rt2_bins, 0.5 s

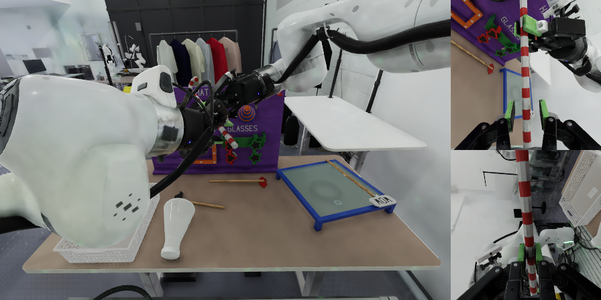R 467 47 394, -37 89 -25, 26 -16 -95, 12. L 347 0 374, 77 -50 -39, 8 -54 84, 36. Camera -74 -17 558, 88 2 -48, 1 -100 -4

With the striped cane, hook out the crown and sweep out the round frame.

0 128 128 128 128 128 128 255 128 128 128 128 128 130 255
